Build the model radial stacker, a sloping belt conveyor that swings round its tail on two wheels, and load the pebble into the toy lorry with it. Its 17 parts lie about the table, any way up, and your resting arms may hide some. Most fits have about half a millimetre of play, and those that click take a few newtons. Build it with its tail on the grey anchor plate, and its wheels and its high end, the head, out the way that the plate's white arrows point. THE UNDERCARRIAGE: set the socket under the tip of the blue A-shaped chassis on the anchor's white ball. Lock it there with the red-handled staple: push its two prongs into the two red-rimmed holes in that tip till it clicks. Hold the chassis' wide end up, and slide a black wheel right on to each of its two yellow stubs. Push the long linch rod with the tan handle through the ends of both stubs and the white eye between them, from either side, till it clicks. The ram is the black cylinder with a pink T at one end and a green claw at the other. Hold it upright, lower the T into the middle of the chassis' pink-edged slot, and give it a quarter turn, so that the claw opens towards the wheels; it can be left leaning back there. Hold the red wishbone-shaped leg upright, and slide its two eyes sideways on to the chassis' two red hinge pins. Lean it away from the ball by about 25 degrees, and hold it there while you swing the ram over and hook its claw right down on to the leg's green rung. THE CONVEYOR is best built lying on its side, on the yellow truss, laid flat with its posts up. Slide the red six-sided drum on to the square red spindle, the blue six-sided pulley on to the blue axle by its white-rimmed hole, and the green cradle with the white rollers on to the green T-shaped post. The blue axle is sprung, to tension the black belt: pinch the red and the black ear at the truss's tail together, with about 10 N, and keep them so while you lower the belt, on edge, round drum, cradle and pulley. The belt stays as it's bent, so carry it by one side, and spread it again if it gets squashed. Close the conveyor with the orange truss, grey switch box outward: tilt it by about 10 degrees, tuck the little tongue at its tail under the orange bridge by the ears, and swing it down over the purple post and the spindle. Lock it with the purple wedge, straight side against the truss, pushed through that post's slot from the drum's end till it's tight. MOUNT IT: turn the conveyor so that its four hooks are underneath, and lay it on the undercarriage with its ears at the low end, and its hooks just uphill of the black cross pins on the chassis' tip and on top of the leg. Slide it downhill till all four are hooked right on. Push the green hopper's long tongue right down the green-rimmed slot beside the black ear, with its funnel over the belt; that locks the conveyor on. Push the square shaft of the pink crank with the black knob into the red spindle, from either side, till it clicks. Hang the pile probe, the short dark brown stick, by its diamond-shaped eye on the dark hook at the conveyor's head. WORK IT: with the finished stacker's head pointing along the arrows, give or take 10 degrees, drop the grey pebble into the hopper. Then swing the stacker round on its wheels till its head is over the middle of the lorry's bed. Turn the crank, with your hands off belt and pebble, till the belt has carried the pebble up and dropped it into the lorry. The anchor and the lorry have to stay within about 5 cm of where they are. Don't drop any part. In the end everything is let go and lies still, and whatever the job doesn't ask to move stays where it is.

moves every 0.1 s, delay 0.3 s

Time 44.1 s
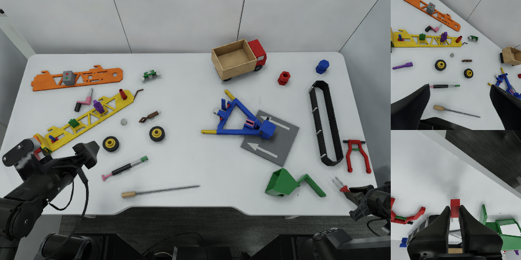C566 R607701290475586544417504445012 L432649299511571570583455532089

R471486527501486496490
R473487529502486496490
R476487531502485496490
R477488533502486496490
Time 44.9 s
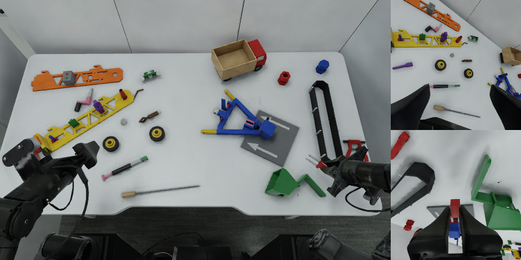C566 R587690306472588538436513424012 L432649299511571570583455532089

R475505535497491500490
R481510533496494501490
R487514529495496501490
R492515525495498501490
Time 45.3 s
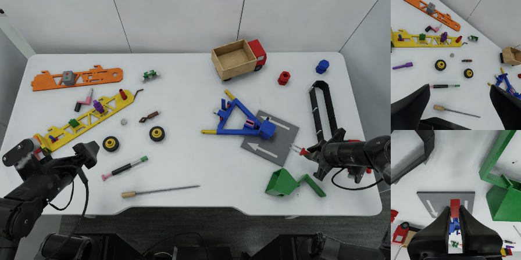C566 R577691316466588532447510416012 L432649299511571570583455532089

R495512521496499500490
R497509518
R498506515499499500490
R499506511
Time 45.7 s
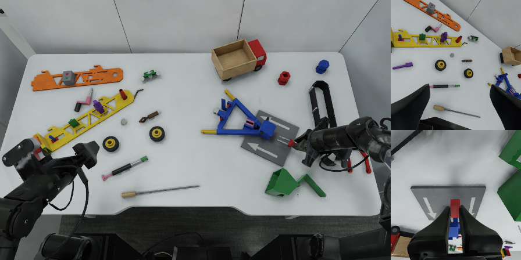C566 R571696325463590525451504413012 L432649299511571570583455532089

R500506508
R500507506
R500507507
R499507506
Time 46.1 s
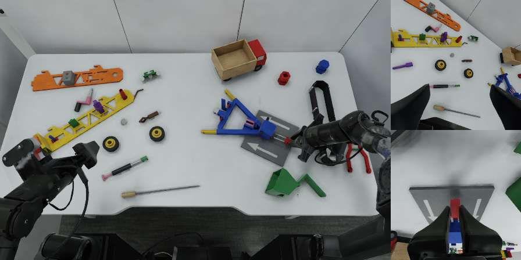C566 R570699328463590522452501412012 L432649299511571570583455532089

R498506505
R499503504
R499501503
hold
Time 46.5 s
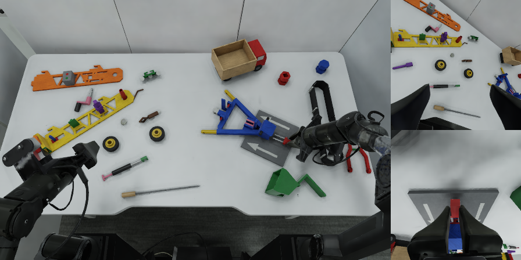C566 R570702329463590522452502412012 L432649299511571570583455532089

hold
hold
hold
hold
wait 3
